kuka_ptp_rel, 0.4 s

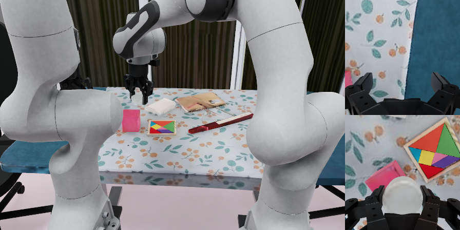R joints 38 32 3 -97 1 129 22, 510 199 139, -2 5 -100, -46 -89 -4, 51. L joints 11 -6 12 -147 2 141 151, 411 422 160, 0 0 -100, -10 99 0, 85. Camera -532 -42 643, 87 9 -48, 10 -100 -1

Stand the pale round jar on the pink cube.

R: PTP_REL {A1 1.06, A2 3.86, A3 0.05, A4 1.64, A5 -0.30, A6 2.01, A7 0.42}
R: GRIP(11.3)
L: GRIP(85.0)
